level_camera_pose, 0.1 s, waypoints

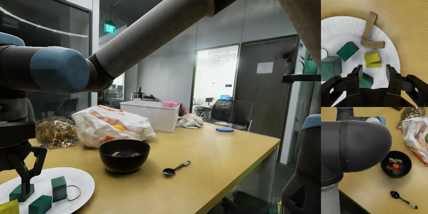R -293 230 288, 0 100 0, -75 0 -66, 44. Camera 276, 1 12 99, 100 -7 0
R427558322500600500425500434044

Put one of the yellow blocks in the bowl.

R427560322500600500425500433044
